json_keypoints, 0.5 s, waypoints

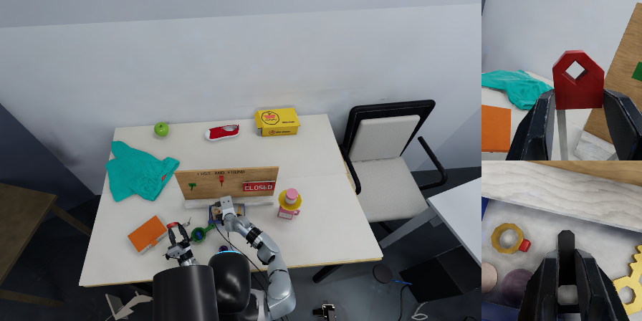R 398 22 20, 63 13 -77, 21 -98 0, 12. L 297 228 133, 86 39 33, 27 -89 36, 36. Camera -82 -23 1177, 55 -2 -84, -5 -100 -1
{"right": {"points": [322.9, 6.3, 112.3, 395.2, 37.5, 20.3, 401.8, 6.1, 20.5]}, "left": {"points": [193.7, 181.0, 93.7, 304.5, 202.5, 143.0, 289.7, 252.5, 123.0]}}

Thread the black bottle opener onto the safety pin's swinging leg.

{"right": {"points": [321.3, 8.0, 153.8, 394.6, 34.2, 62.0, 398.8, 14.7, 61.9]}, "left": {"points": [193.4, 181.0, 93.8, 302.8, 207.5, 141.1, 290.8, 247.6, 125.0]}}
